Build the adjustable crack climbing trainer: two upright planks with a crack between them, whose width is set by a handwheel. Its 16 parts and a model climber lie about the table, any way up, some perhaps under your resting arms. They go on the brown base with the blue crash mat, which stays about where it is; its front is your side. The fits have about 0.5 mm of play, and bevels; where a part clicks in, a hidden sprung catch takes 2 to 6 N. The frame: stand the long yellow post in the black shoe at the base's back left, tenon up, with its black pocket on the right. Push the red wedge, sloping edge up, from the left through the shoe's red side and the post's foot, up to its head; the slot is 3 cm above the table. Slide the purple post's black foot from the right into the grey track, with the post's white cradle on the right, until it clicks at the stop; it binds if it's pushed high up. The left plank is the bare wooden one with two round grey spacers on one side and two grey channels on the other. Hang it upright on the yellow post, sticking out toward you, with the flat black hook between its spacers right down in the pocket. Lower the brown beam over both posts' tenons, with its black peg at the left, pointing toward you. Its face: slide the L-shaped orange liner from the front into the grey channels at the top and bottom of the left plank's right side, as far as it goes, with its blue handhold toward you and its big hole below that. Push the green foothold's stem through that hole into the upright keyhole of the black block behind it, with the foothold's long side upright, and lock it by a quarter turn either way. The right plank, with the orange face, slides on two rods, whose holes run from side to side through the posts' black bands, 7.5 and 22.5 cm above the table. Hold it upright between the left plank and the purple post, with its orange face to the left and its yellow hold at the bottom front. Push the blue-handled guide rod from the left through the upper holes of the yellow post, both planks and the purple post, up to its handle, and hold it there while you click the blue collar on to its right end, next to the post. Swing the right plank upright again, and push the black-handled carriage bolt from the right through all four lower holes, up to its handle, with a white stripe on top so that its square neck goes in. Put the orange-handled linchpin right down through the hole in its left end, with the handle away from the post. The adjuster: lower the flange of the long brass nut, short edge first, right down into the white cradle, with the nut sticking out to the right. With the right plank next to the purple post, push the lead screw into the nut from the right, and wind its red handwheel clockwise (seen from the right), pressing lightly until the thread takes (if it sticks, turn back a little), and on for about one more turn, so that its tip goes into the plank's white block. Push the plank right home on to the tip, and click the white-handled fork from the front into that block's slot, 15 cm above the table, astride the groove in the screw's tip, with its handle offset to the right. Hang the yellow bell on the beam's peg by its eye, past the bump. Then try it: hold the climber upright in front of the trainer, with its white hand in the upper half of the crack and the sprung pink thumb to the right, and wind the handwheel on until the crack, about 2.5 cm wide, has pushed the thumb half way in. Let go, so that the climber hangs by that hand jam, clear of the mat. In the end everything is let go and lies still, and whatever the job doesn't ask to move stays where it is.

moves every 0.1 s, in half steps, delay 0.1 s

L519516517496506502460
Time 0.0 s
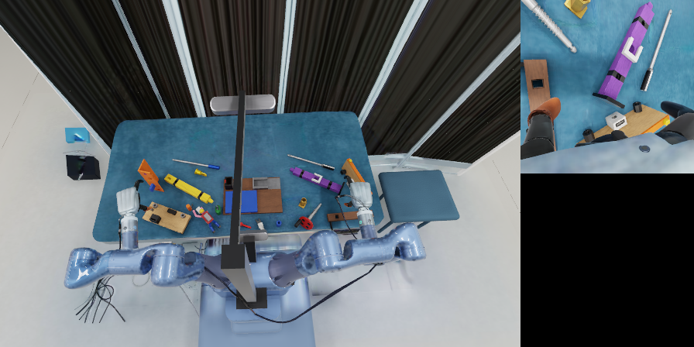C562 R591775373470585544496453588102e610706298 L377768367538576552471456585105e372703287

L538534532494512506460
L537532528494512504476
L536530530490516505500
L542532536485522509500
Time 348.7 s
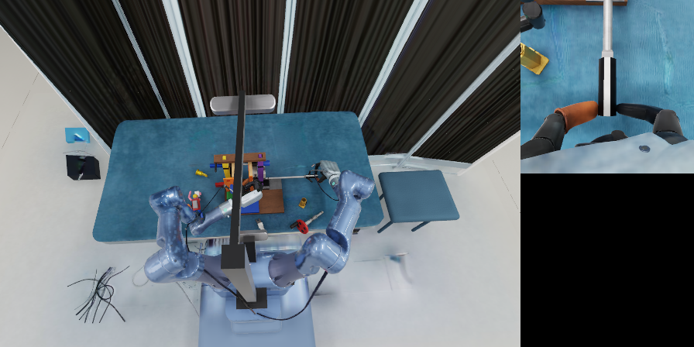C562 R566800405451587500497498600018e579702346 L488769387494523597600500506016e421718344

L498494500490498499490
hold
hold
hold
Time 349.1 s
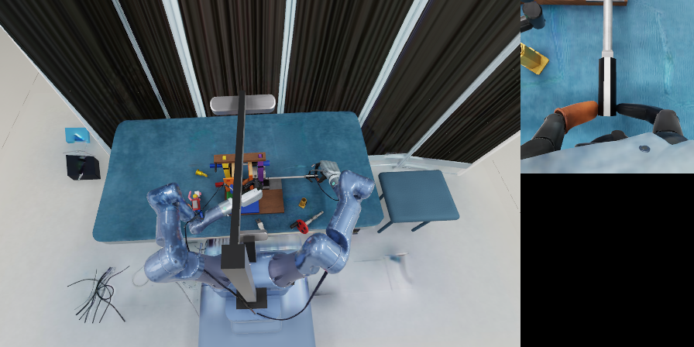C562 R566800405451587500497498600018e579702346 L488769386494528596600500507016e420715345

hold
R494500500496498502490 L498500502502500500490
R488500499492498504490
R490496501490496501490 L498500502504500500490
R496496502494498500490
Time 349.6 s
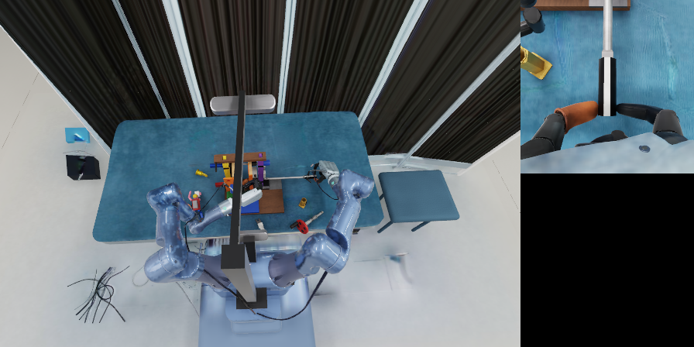C562 R564800405449586495496503600018e578700346 L488769387493527596600500507016e420715345

hold
hold
hold
hold
hold
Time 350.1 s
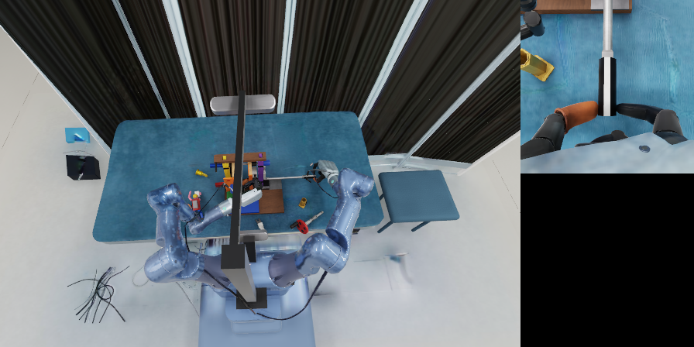C562 R564800405449586494495504600018e578699347 L488769387494526596600500507016e420715344

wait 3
R500498500
R498498502
R496498502
R494500500
R492500500
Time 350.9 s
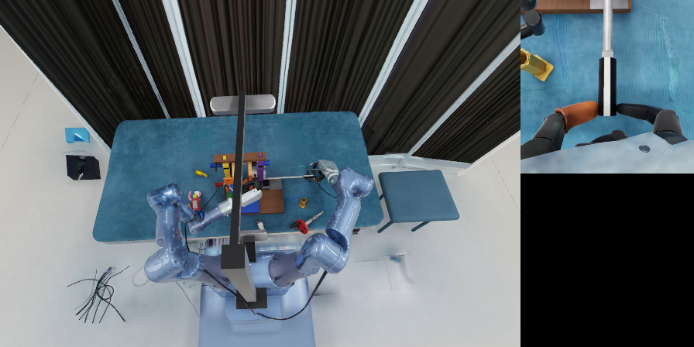C562 R564799405450586494495504600018e578699347 L488769387494526596600500507016e420715344

R490498501
R486498501
R486498501
R484498501
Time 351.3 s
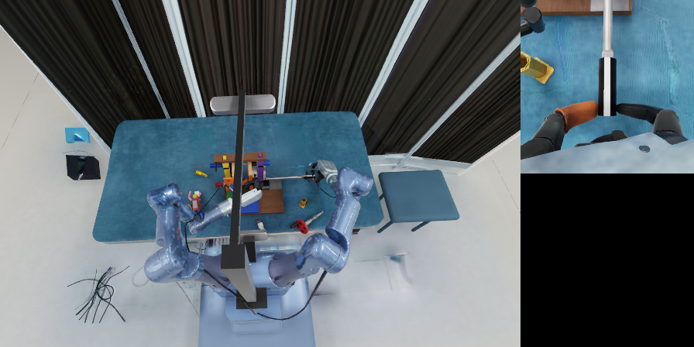C562 R562799405450586494495504600018e577698347 L488769387494526596600500507016e420715344

R484500501
R482500499
R480500499
R484500499
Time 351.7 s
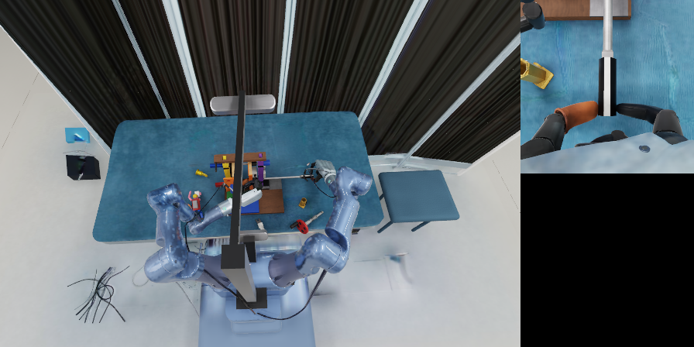C562 R560799405450586494495504600018e576698348 L488769387494526596600500507016e420715344

R486500499
R486500499
R482500499
R482500499
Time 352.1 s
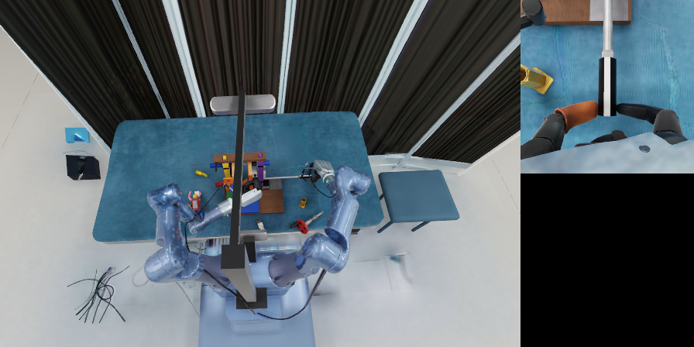C562 R558799405450586494495504600018e575698348 L488769387494526596600500507016e420715344

R484500499
R484500501
R484500501
R484500499
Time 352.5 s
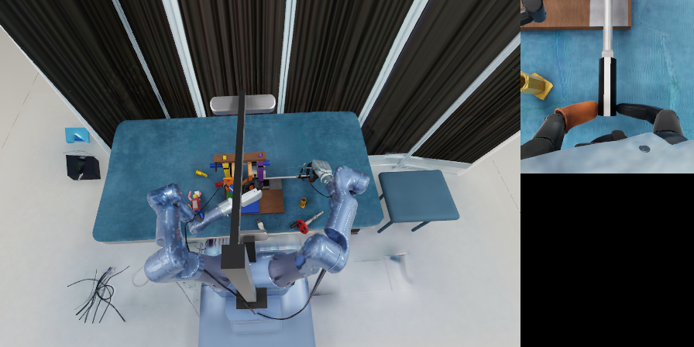C562 R556799405450586494495504600018e574698349 L488769387494526596600500507016e420715344

R484500499
R484500499
R482500499
R480500499
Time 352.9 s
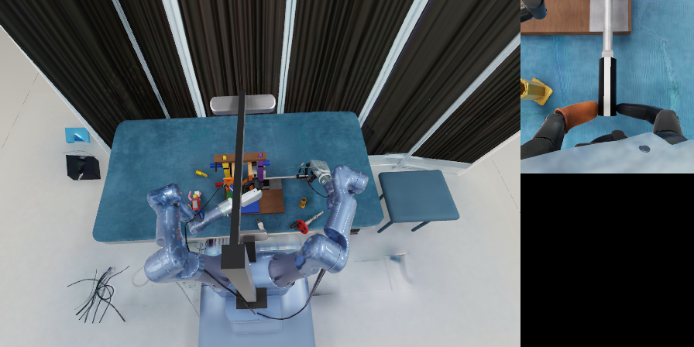C562 R554799405450586494496504600018e573698349 L488769387494526596600500507016e420715344

R484500499
R486500499
R484502499
R484502499
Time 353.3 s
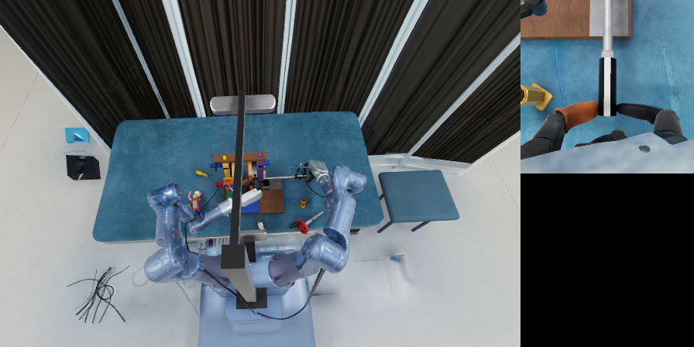C562 R551799405450586494495504600018e572698349 L488769387494526596600500507016e420715344

R486500499
R484500499
R486500499
R492500500
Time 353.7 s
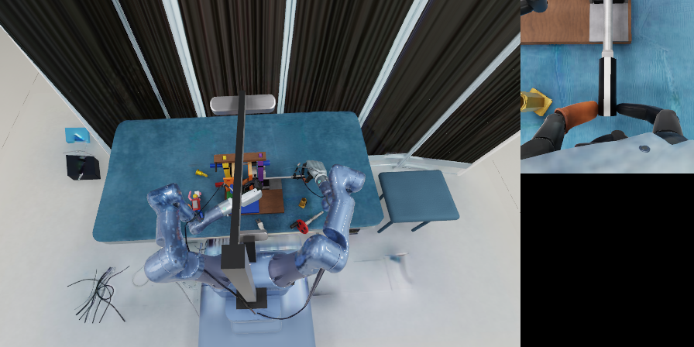C562 R549799404450586494495504600018e571698350 L488769387494526596600500507016e420715344

R494500500
R494500500
R496500500
R496500500
R496500500
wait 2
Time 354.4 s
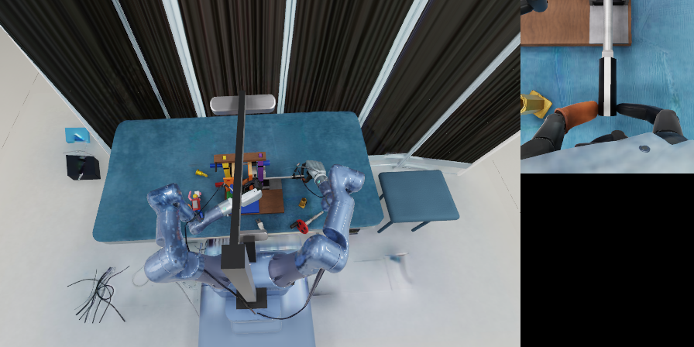C562 R549799404450586494495504600018e571698350 L488769387494526596600500507016e420715344

hold
R492500500
R488500499
R488500499
R484500499
R480498499
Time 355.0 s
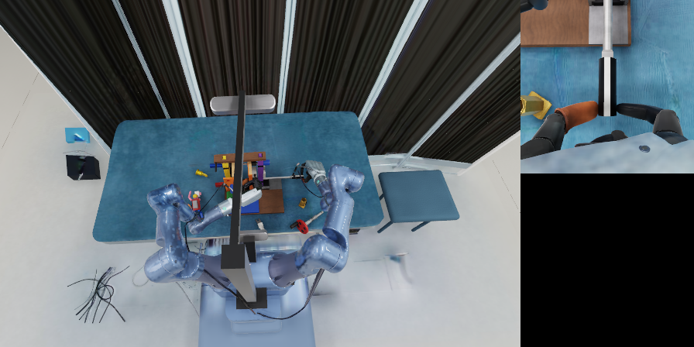C562 R549799405450587495496504600018e570698350 L488769387493526596600500507016e420715344

R476498499
R474498499
R500500500500500500490
R500500500 L502502498
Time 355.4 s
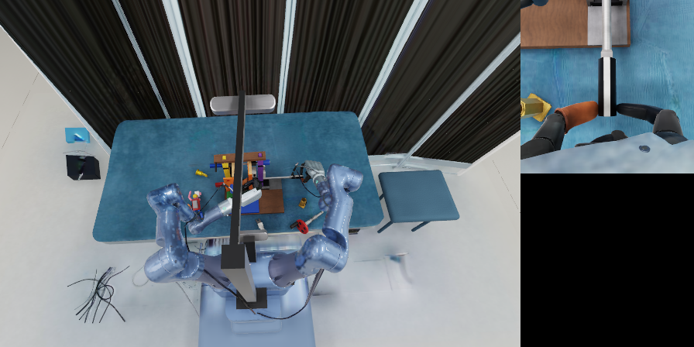C562 R548800405451587495497504600018e569698350 L487769387493525596600500507016e420715344

L502502498
hold
hold
L502502498500500500526
L502502498500500500526
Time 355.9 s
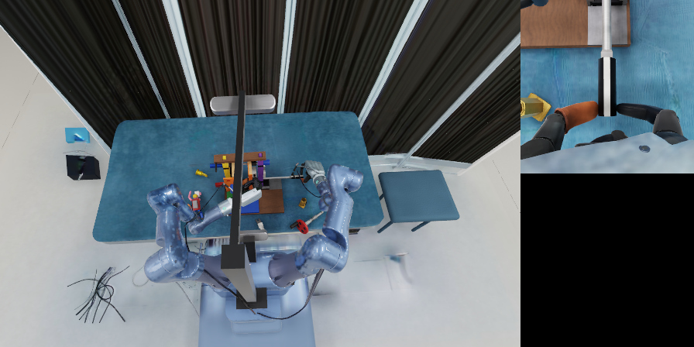C562 R548800405451587495497504600018e570698350 L488769387493525596600500507016e420716344

L502502498500500500517
L500502500498500500506
hold
hold
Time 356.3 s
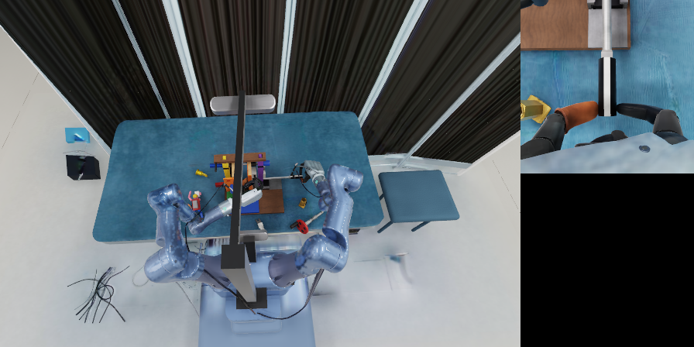C562 R547799405450587495496504600018e570698350 L488769387494526596600499507030e420716344

hold
L499502484
L500500468
L499502444
L500502430498500496500
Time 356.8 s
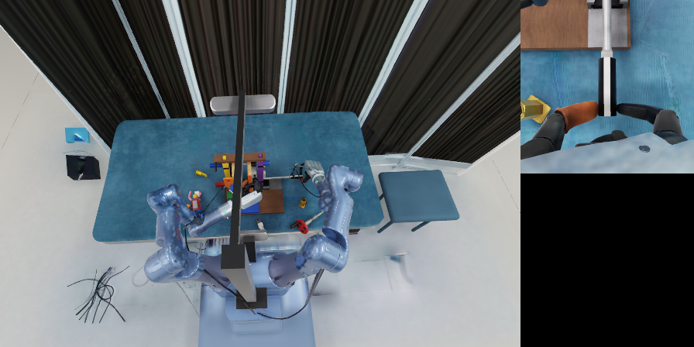C562 R547799405450587495496504600018e570698350 L488768381493525597600500507030e420717343

L501504448
L476502459491494485500
L452500459489488477500
L460502464491490481500
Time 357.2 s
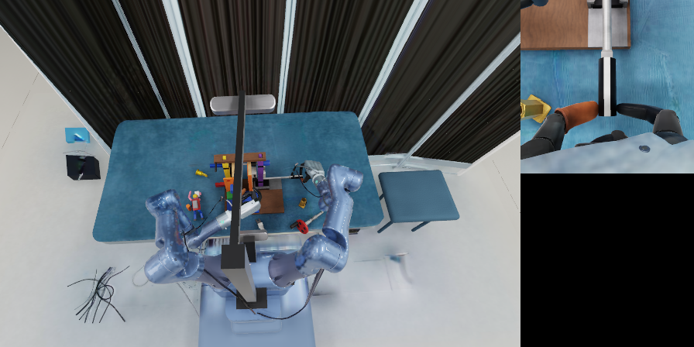C562 R547799405450587495496504600018e570698350 L483768371492530595599491511030e416722340

L453502477491492481500
L437500485489490475500
L444500491493490482500
L444500495493490484500
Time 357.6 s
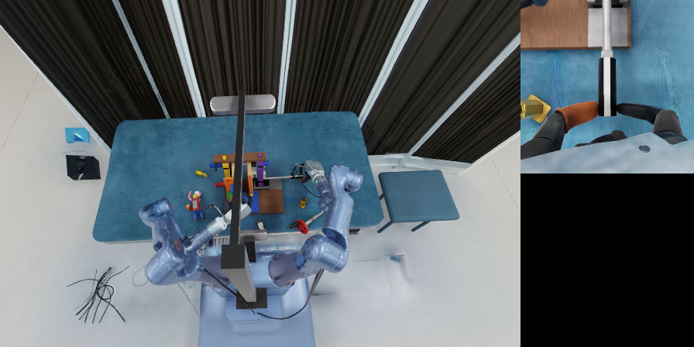C562 R547799405450587495496504600018e570698350 L473769368491537592596479518030e410728334

L434500494491490479500
L438498497493490482500
L438498501493490482500
L430498502491488479500e452502461
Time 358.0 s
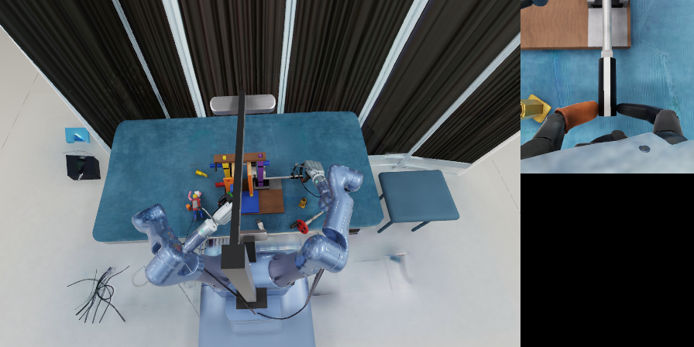C562 R548799405450587495496504600018e570698350 L462769367491545589591467526030e403729329

L430498502493488484500e448498457
L430498502493490484500
L428500504493490482500
L428498506495490484500
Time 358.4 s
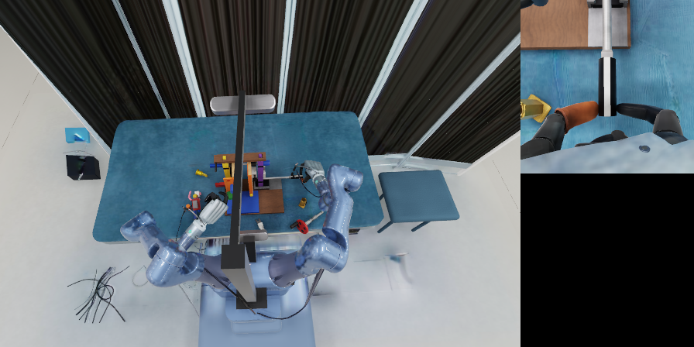C562 R548799405450587495496504600018e570698350 L448768368491552585583456535030e395729322

L428498504493490484500e458492456
L424498504493490484500e455488449
L424498504495490486500
L426498506495490486500
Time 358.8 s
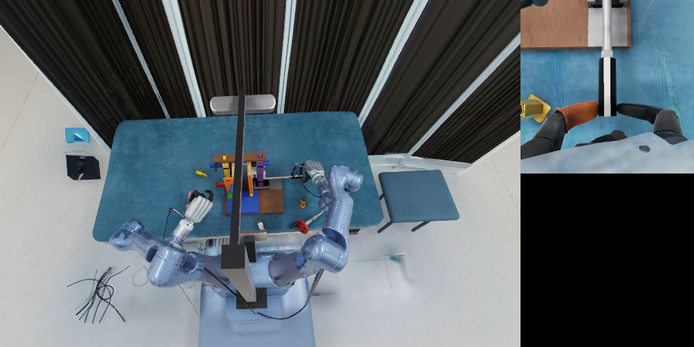C562 R548799405450587495496504600018e570698350 L434768368494558581574448543030e388727314

L424498506495490486500
L426498504495490488500e470488454
L426498504497492488500e471488450
L426498502495492490500
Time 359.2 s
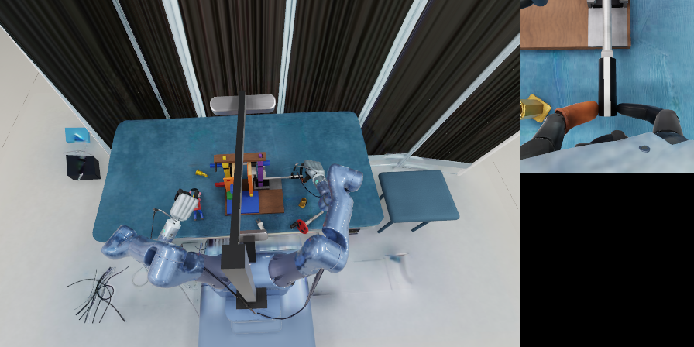C562 R548799405450587495496504600018e570698350 L419768369496562578565442549030e384725308

L432498502496492492500
L456496502498496496500
L464498500500496498500e488496471
L464498498e488496467
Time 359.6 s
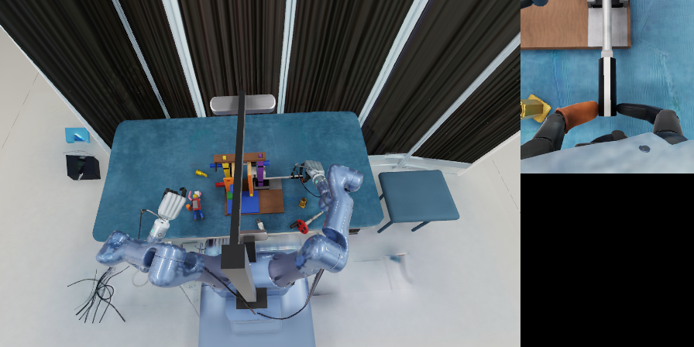C562 R548799405450587495496504600018e570698350 L410768370497564577560440552030e381724303

L464502496498498500500
L472500498
L478500499500498498500
L480498499
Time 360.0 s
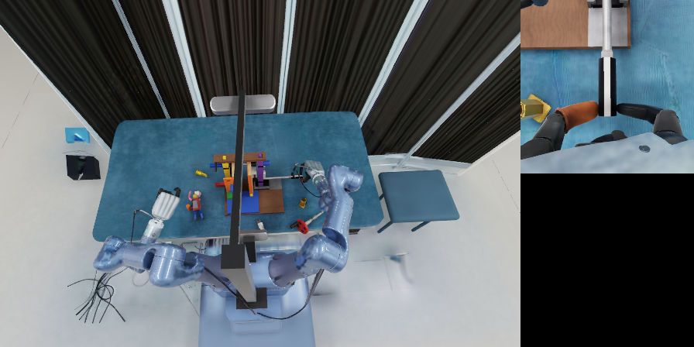C562 R548799405450587495496504600018e570698350 L404768370497565576559440554030e380724299

L484500499e495500478
L484500499498498498500e493498478
L482502497
L486500497
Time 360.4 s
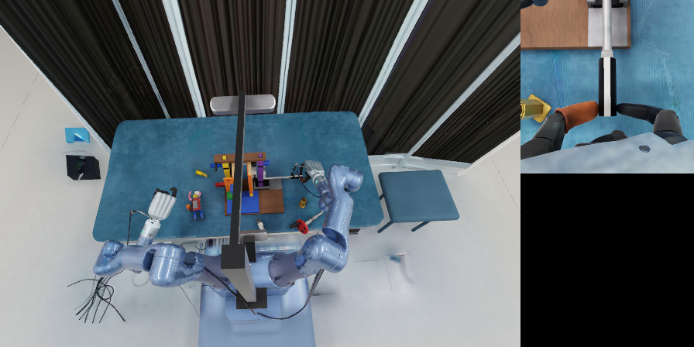C562 R548799405450587495496504600018e570698350 L401768369497565576558439555030e379724297

L492500500
hold
hold
hold
